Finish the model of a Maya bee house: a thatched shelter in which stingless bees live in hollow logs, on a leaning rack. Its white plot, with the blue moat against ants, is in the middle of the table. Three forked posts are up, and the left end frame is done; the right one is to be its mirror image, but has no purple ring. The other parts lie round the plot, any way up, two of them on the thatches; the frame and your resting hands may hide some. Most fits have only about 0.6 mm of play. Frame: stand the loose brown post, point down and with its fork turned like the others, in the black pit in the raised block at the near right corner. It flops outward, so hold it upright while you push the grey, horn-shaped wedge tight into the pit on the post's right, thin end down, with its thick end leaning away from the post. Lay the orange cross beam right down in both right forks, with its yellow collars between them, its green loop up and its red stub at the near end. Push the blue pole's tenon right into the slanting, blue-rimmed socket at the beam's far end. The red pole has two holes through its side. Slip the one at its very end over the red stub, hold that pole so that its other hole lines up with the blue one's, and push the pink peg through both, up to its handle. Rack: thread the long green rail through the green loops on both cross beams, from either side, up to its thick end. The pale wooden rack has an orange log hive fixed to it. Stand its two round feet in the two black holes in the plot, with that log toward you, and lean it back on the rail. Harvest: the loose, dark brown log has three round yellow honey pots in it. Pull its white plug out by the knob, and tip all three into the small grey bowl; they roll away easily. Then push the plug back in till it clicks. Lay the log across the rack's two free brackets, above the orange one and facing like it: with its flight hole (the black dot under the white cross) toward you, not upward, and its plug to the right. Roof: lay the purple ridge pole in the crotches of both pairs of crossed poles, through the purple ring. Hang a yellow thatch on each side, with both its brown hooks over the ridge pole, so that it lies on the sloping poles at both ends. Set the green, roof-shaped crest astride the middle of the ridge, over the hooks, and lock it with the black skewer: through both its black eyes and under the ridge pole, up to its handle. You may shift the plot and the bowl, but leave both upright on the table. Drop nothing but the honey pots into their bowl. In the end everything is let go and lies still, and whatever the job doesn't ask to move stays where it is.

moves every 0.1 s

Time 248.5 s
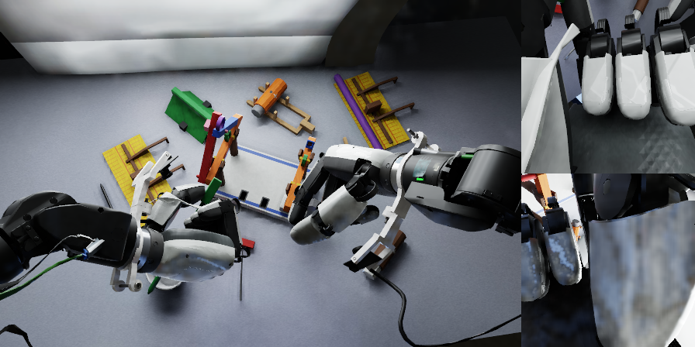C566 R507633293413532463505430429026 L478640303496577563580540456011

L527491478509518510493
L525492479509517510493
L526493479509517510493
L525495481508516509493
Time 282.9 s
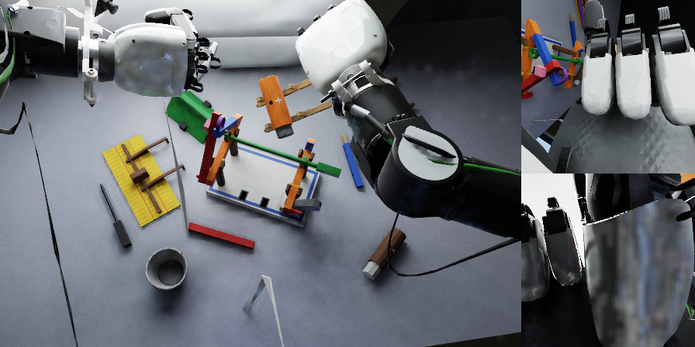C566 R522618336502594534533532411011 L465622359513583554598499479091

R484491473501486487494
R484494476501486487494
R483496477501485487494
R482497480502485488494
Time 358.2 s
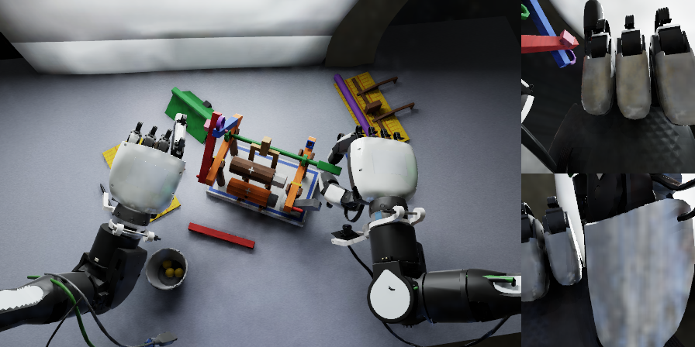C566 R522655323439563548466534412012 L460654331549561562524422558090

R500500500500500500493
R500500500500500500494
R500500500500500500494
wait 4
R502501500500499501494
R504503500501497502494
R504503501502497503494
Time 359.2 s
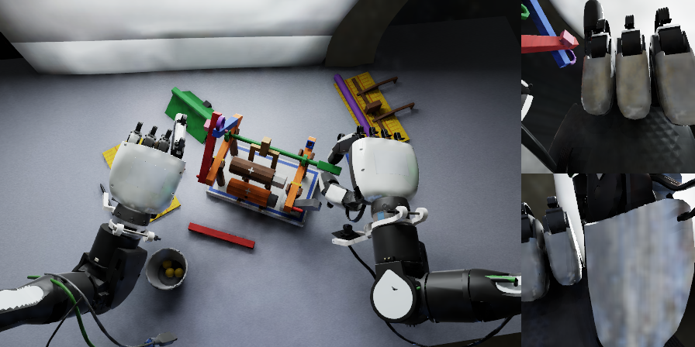C566 R522655323436561547467533412012 L460654331549561562524422558090

R503502501502496503494
R503502501
R504501501
R502500500
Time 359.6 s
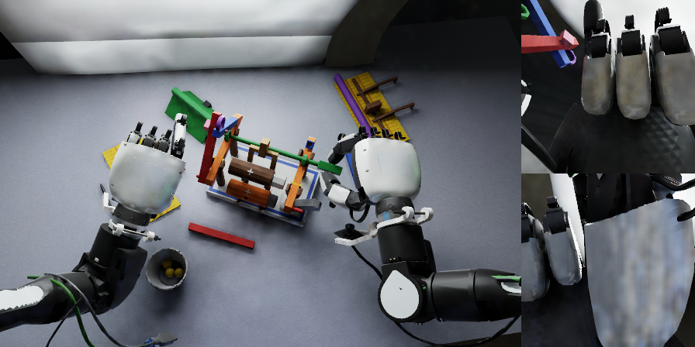C566 R522655323433559546469533411012 L460654331549561562524422558090

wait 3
R497500501
R493499503
R493499502
R494500503
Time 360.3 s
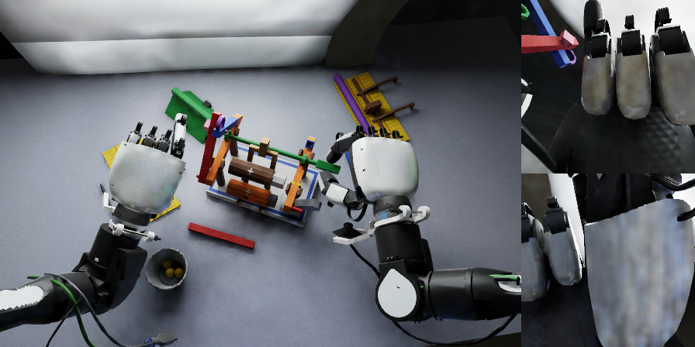C566 R521655323434559546469534411012 L460654331549561562524422558090

R493500503
R492500503
R492500503
R492500504
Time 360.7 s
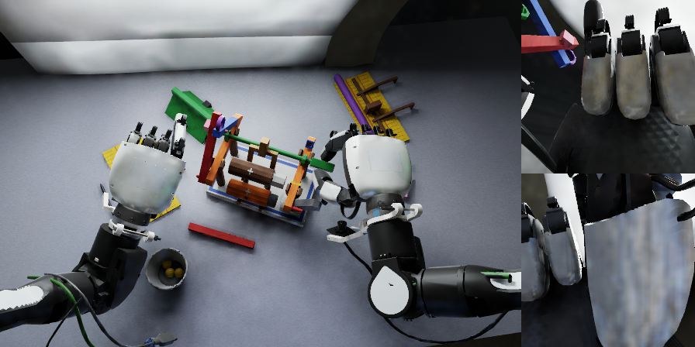C566 R519655324434560546469534411012 L460654331549561562524422558090

R492500504
R494500502
R497500501
hold
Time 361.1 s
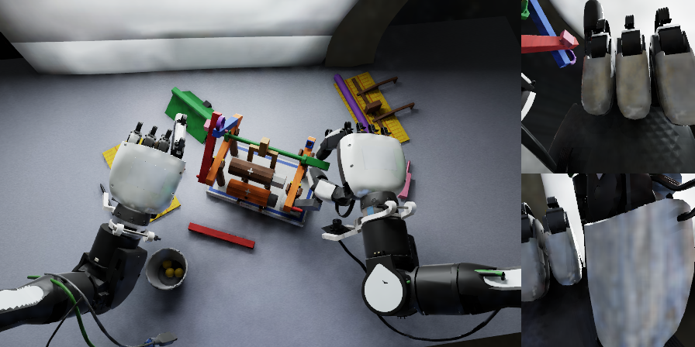C566 R517655325434559546469534411012 L460654331549561562524422558090

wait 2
R500500501500501500526
R500500501500501500526
R500500501500500500516
R499500500500500500511
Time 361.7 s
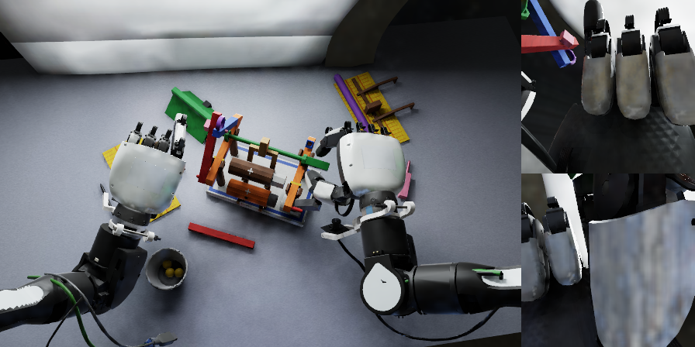C566 R517655325434560546468534411023 L460654331549561562524422558090

R500500500500500500508
R500500500500500500506
R500500500500500500505
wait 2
R506496495
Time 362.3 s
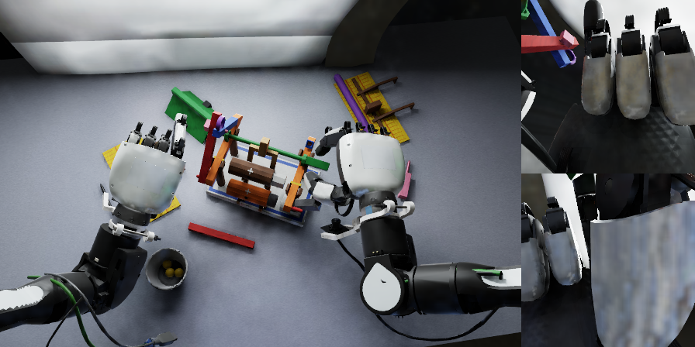C566 R517655325434560546469534411026 L460654331549561562524422558090

R513491491
R514486491500499499500
R515483493500499498500
R510482496498495494500
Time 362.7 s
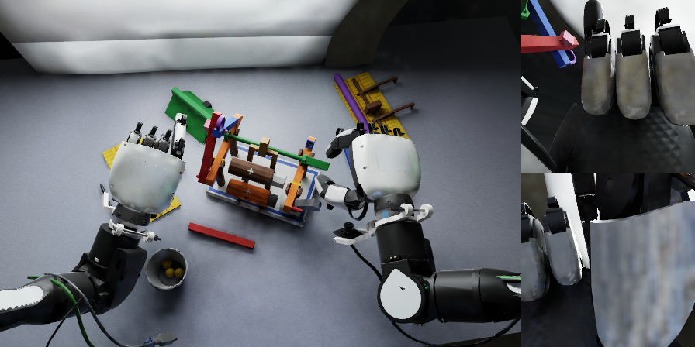C566 R521651322435562544471533410026 L460654331549561562524422558090

R507482497496492491500
R504480497495490490500
R504479496496489488500
R503480496497487487500
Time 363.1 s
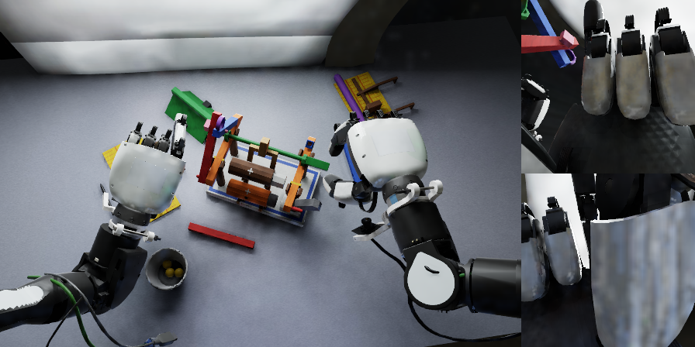C566 R522646320441575530491531405026 L460654331549561562524422558090

R503482495497487488500
R504485496498487488500
R504486497499487488500
R504489500500487488500
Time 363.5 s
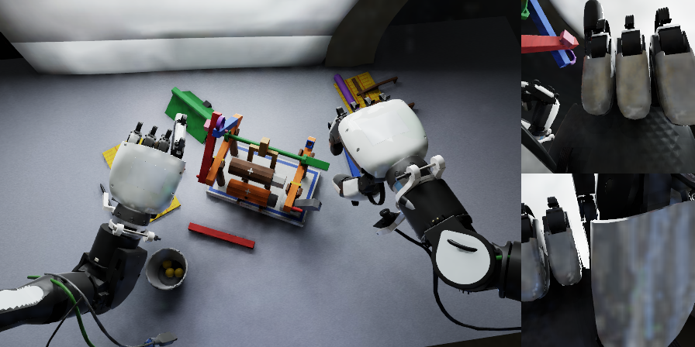C566 R523641318453586518515528405026 L460654331549561562524422558090

R504491502501486489500
R504494504501486489500
R506495507502486488500
R504497508502486489500
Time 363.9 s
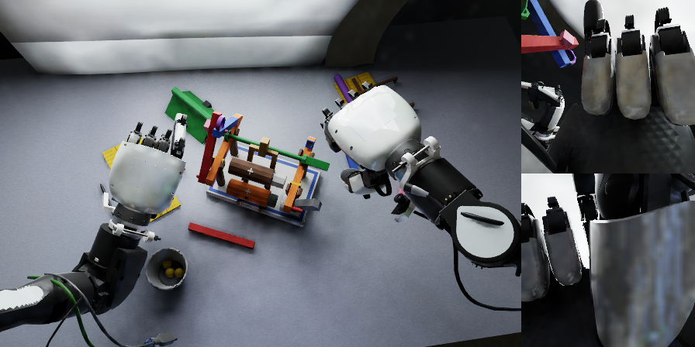C566 R524639319465593512539526412026 L460654331549561562524422558090

R503499509502485489500
R504500510502485489500
R506501512502485490500
R508502513502485490500
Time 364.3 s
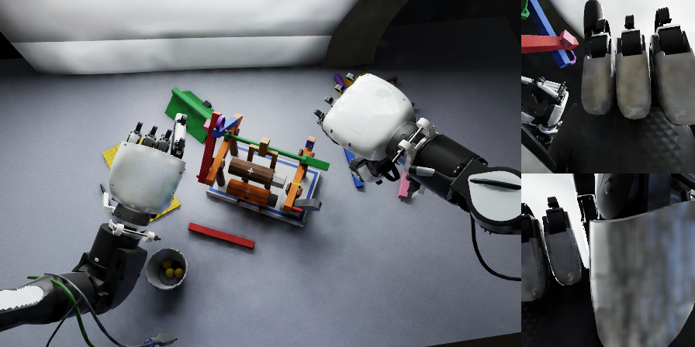C566 R527640323478597509560521423026 L460654331549561562524422558090

R510504513503484489500
R512504514503484489500
R513505514503484490500
R513506514502485491500
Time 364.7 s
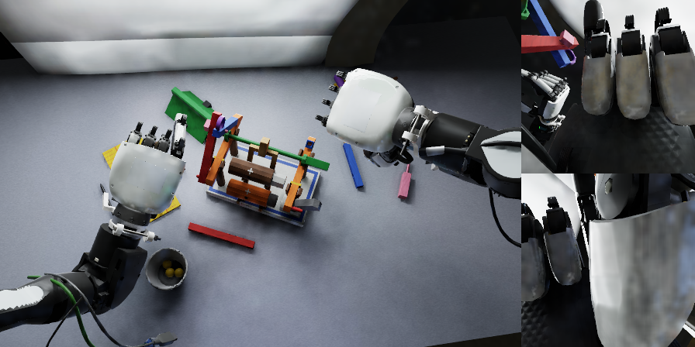C566 R532641329492599512579513440026 L460654331549561562524422558090

R513507513502485492500
R514510514503484490500
R515513513501484490500
R513515514502483491500
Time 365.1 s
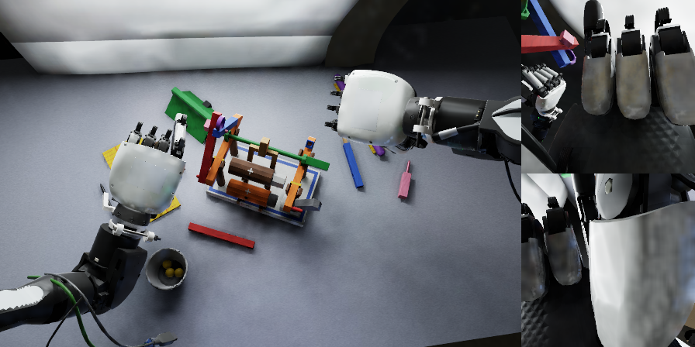C566 R537644334502599516592505460026 L460654331549561562524422558090

R511516515502483492500
R507520512500483493500
R504523511500482494500
R500527508499481496500
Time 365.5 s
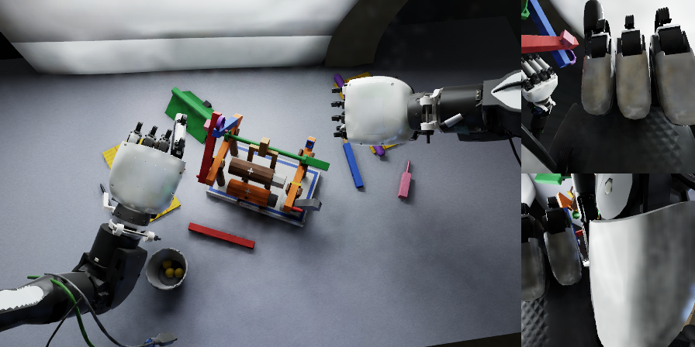C566 R540651340507598521599497484026 L460654331549561562524422558090

R498530506498481498500
R495533502497481500500
R493533499496483501500
R495524497496489501500
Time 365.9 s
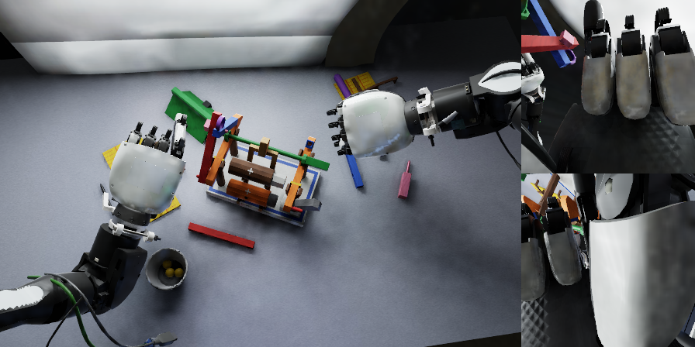C566 R540662341502598520600496508026 L460654331549561562524422558090

R494520496497492501500
R494518496498493502500
R496517497498494502500
R497516496498495501500
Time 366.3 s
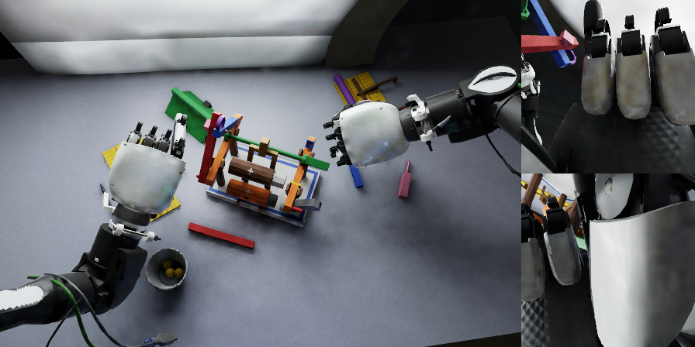C566 R538667340498598519598499517026 L460654331549561562524422558090

R497510497499497501500
R498508498
R499508499
R500509500
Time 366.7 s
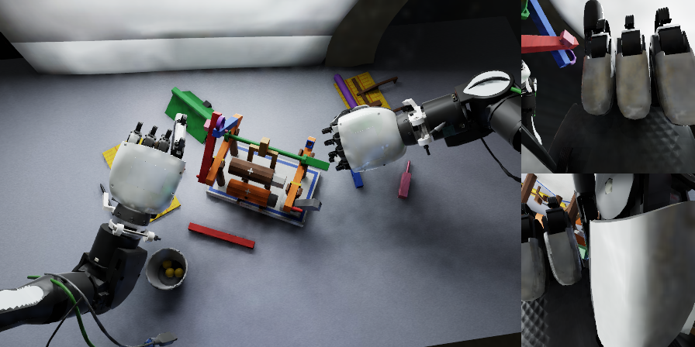C566 R538670339497598518598500519026 L460654331549561562524422558090

R499509500
R498509499499499500500
R499506499
R499503499
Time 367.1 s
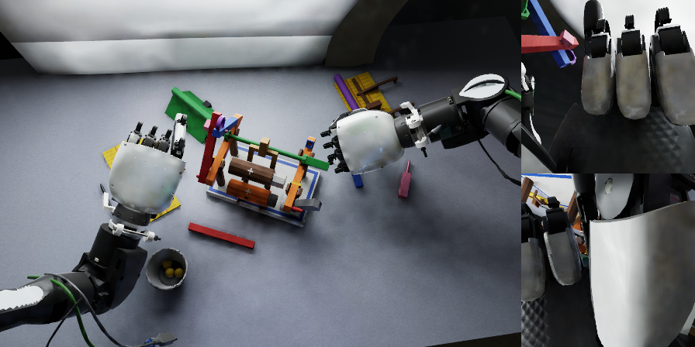C566 R538673339497598517598500520026 L460654331549561562524422558090

hold
hold
hold
R499507500
R499514500
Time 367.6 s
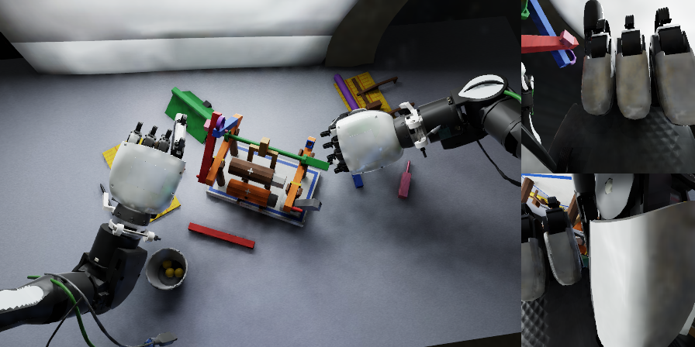C566 R537674340496598518598500520026 L460654331549561562524422558090

R499519499
R499520499
R498514499
R498509499
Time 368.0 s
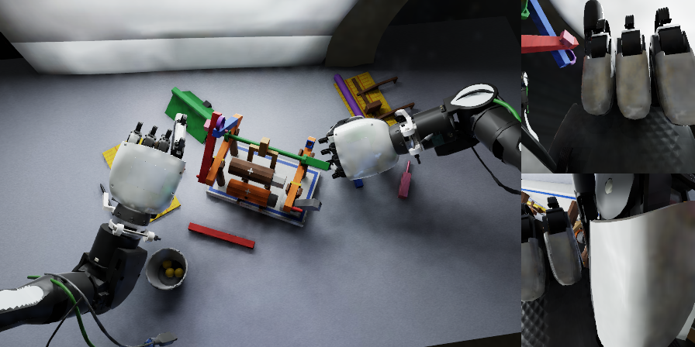C566 R538679340496598517598500520026 L460654331549561562524422558090

R499505498500499500471
R499506497500499500471
R499506496499499500485
R500506496499499500495
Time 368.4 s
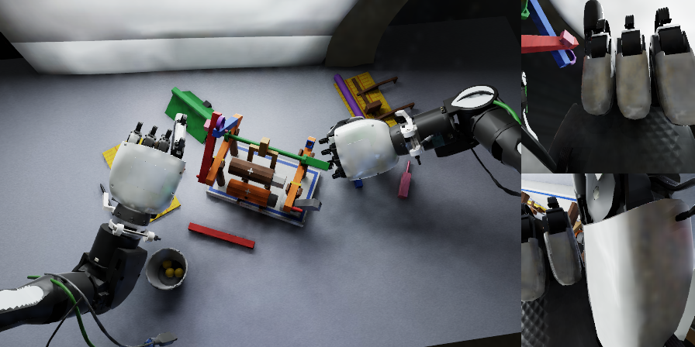C566 R538680340495598518598501520010 L460654331549561562524422558090

R500507495499499500495
R501508494499500499495
R501508495
R501507495
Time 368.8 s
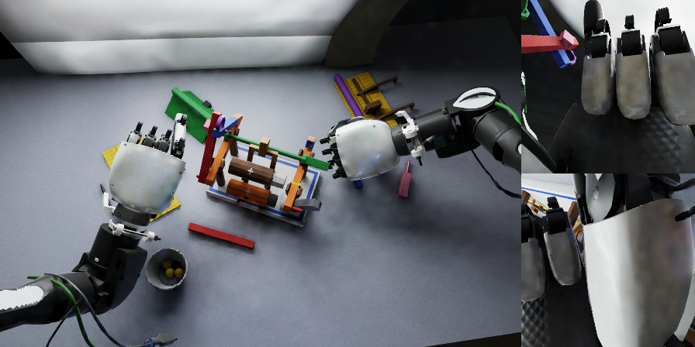C566 R538680340494598518598502520010 L460654331549561562524422558090

R500499499
R499490502
R499482502
R499477502
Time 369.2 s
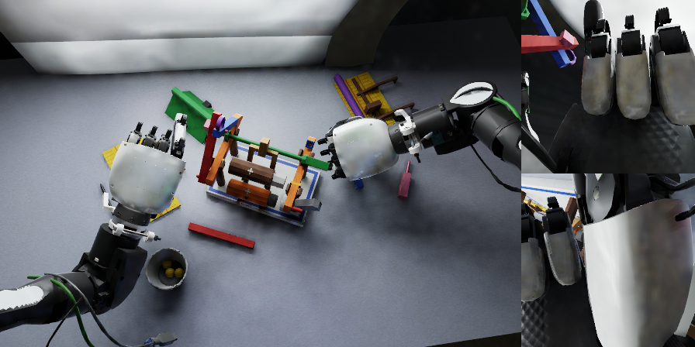C566 R537677339497599516598500521010 L460654331549561562524422558090

R500482503
R502491503
R502498501
hold
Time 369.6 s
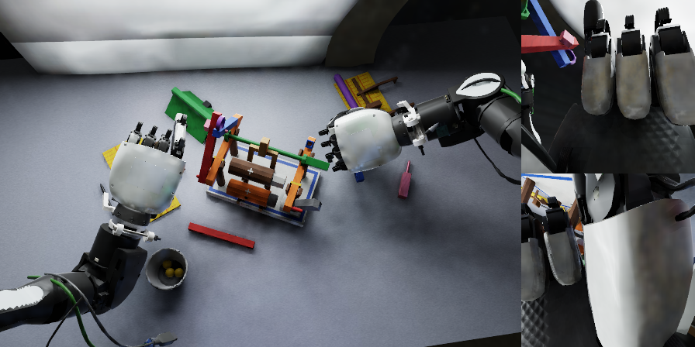C566 R537673340496598517598501521010 L460654331549561562524422558090

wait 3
R504486504498502501495 L502487505503503504500
R508472508496504503495 L505475510506506508500
R508455508493506506495 L504466515509509511500
R507445506491508508495 L503466516510510513500
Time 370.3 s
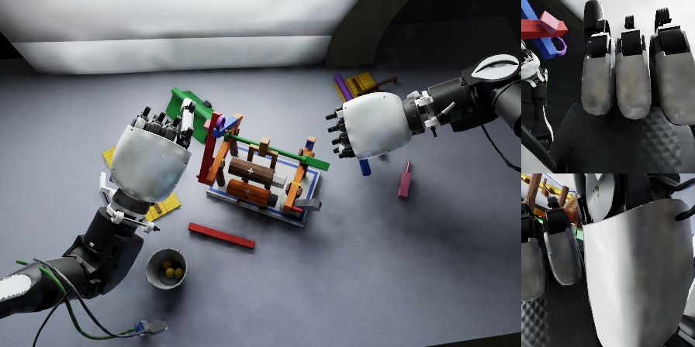C566 R538664340493600506599506514010 L462645334549561562537421549090

R501446497490509509495 L503469516510510514500
R496450489488509509495 L503471516509510514500
R489460482488507507495 L502475514508509513500
R484469480490505506495 L500479513508508512500
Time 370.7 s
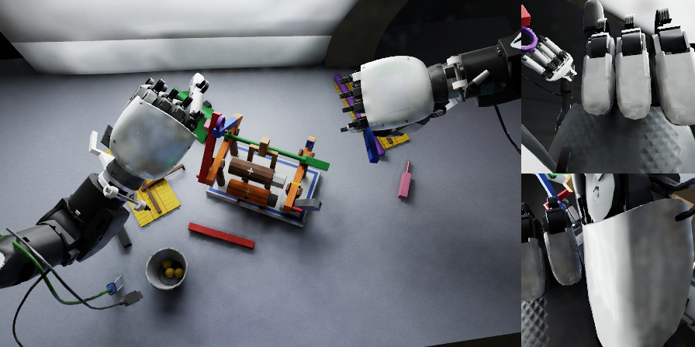C566 R537647335484598489599516499010 L465634340547562563556424533090

R482476480491503505495 L500483511507507510500
R482478479490502503495 L501484511507506510500
R480477478489502501495 L501484512507506511500
R481478481490501501495 L501485511506506510500
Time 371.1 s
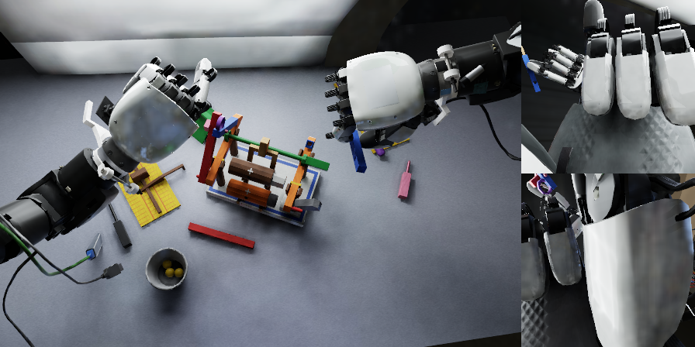C566 R529639326481594473598518492010 L466628344545563563569430521090

R479475484489501499495 L500485513507507511500
R478473485486501497495 L501485514509508513500
R482479493493500499495 L500489511507505510500
R482486500494502498495 L503492511506506510500
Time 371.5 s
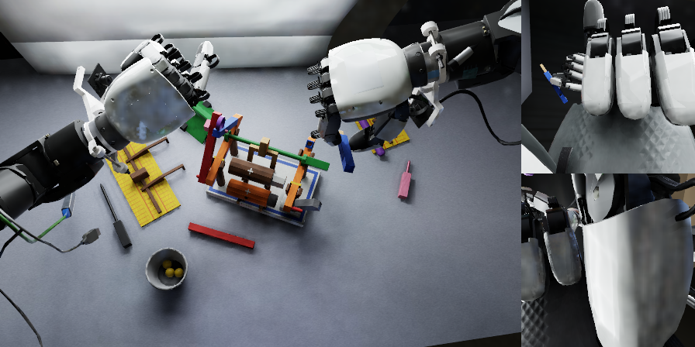C566 R524631321483589458598513487010 L466623348541563565580440508090

R483491501489506494495 L507491513507509512500
R477506503490508495495 L505493510506506508500
R472517503493508497495 L501497504503502503500
R476519501494507498495
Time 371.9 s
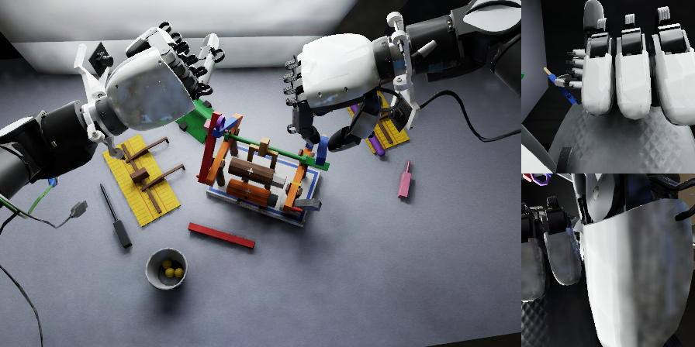C566 R516633322483584449597504474010 L467620352540563566585447500090

R484521500496505498495
R489518502498504499495
R492516502498503500495
R494513502499502500495
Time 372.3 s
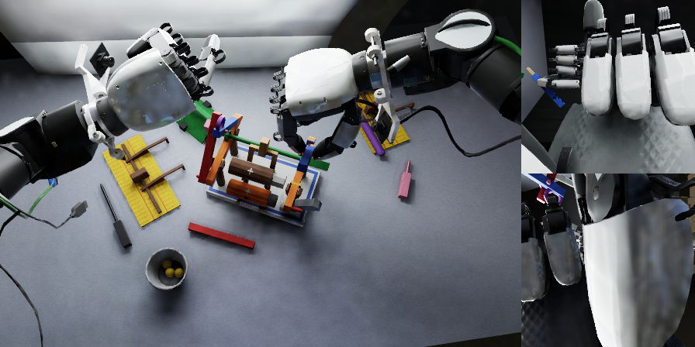C566 R512639322481583447595502469010 L467620351540563566585447499090

R495511502499502500495
R496506501
R499505502
R500505504
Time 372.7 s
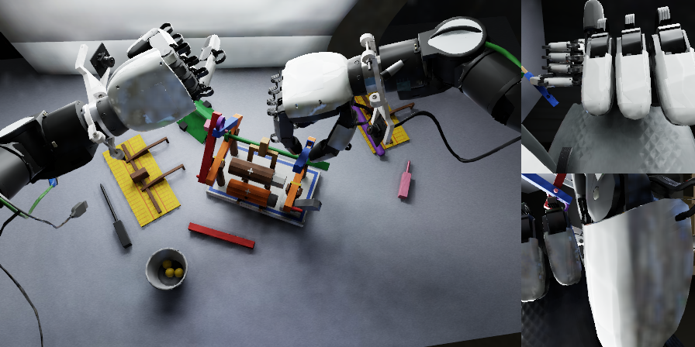C566 R512642323481583447595502468010 L467620351540563566585447499090

R501506505
R501507504
R500505503
R499503502
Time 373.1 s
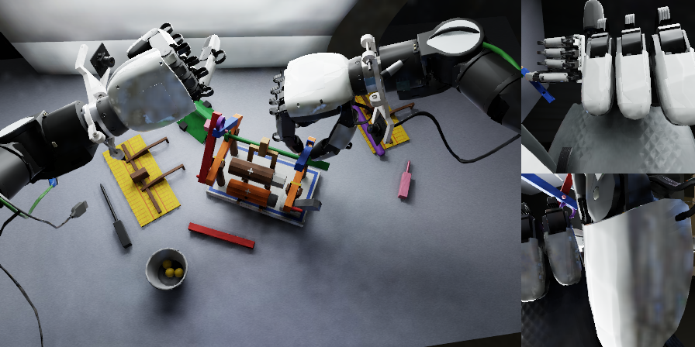C566 R512644324481583447595501468010 L467620351540563566585447499090

hold
hold
hold
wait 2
R501502501501501500495
